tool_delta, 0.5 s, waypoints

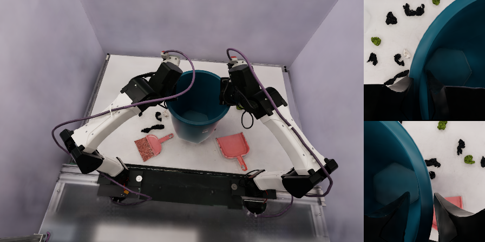R 180 648 446, -14 67 73, 99 7 12, 33. L -34 642 465, 21 63 75, 97 -7 -22, 10. Camera 947, 1 89 46, 100 -1 0

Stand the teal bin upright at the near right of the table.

R495500507499500501467 L501500498500501499490
